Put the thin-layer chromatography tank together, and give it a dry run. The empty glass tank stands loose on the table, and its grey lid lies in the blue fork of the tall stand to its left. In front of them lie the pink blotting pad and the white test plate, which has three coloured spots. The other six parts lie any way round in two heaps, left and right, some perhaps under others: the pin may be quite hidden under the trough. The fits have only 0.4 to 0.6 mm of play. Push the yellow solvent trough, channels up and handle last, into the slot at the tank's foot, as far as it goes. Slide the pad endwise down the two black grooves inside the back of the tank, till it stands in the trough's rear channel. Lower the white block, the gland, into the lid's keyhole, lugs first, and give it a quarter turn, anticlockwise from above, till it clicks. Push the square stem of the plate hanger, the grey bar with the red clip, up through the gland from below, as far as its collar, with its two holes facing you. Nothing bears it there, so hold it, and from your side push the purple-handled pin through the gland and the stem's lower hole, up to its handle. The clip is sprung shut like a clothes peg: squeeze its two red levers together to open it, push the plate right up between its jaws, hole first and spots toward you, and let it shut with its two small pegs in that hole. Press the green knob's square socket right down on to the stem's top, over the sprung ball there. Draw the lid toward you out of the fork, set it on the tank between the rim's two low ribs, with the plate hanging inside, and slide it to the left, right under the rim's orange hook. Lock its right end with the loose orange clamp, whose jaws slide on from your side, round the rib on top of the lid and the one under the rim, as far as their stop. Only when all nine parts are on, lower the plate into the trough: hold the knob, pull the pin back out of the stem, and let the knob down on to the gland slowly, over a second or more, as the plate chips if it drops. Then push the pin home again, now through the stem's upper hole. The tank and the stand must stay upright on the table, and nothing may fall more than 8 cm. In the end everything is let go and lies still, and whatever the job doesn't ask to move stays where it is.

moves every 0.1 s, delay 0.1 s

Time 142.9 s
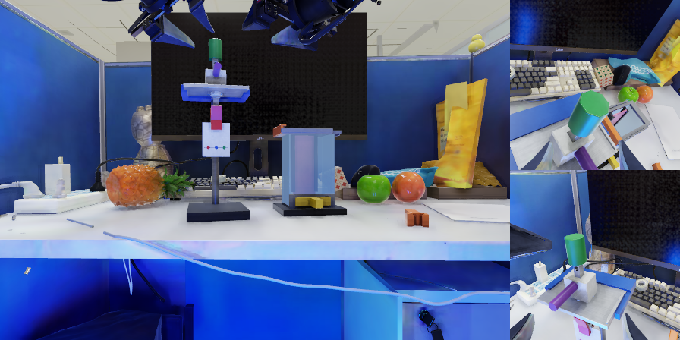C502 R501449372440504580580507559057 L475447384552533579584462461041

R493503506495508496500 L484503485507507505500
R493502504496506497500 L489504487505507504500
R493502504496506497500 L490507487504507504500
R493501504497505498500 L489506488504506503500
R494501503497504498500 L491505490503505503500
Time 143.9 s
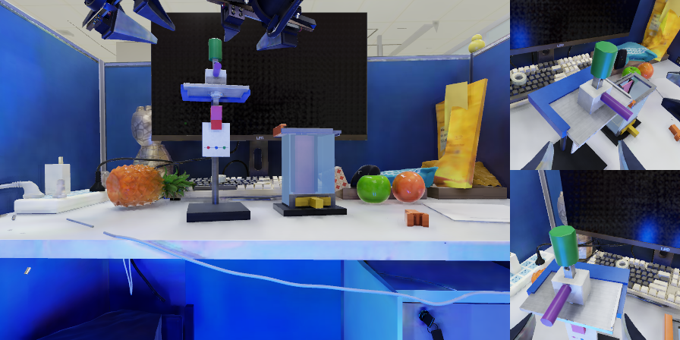C502 R494451376456518588590505544056 L463450373559529575581478445041

R496499502499502499500 L496506494501503501500
R497499501 L498504496
L500503498
L501503499
L501504500
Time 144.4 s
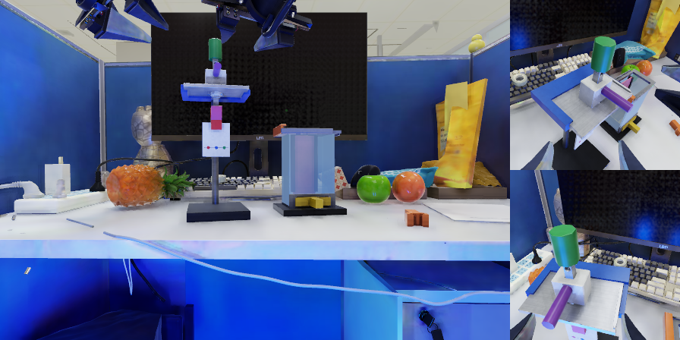C502 R493451377458519589591504542056 L461450371560528575580480443041

L501503500
L501503500
L501503500
L501503500
L501503500
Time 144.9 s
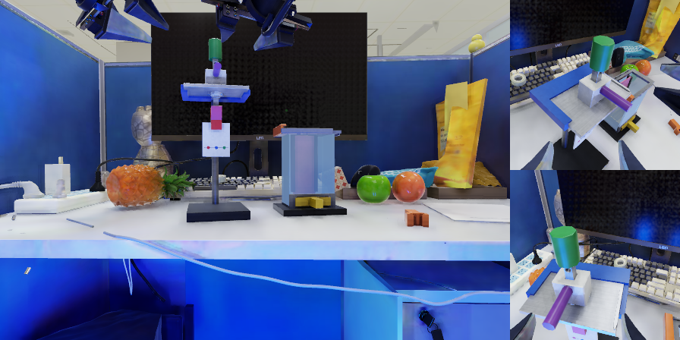C502 R493451377458519589591504542056 L462450371561528574579480442041

hold
hold
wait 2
R494503503497505499500 L489503490502504503500
R488506506494509497500 L478507481505507505500
R486511506493510496500 L474506476507508506500
